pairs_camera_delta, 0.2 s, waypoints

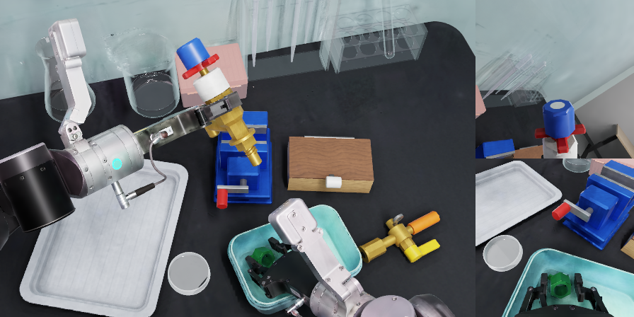R 41 139 872, -52 -24 82, 76 -56 32, 36. L -22 -68 775, 76 -40 51, 53 -8 -84, 35. Camera 852, 0 -53 -85

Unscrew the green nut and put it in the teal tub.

R: position x=+0 y=-5 z=-9 rotation rx=-0.1 ry=+0.1 rz=+0.0 grip=-1 | L: position x=+7 y=-3 z=+4 rotation rx=+4.0 ry=-8.3 rz=-0.7 grip=-14
